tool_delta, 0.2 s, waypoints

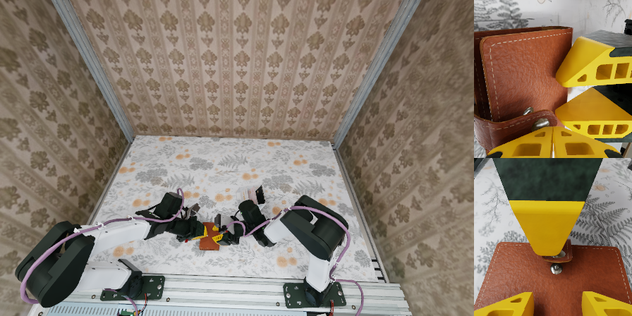R -73 805 302, -91 42 -1, -2 -2 100, 30. L -116 788 295, 76 65 0, 65 -76 2, 0. Camera 837, 1 76 65, 100 -1 0

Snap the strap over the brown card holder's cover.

R497498501501498502500 L504500500500497502500
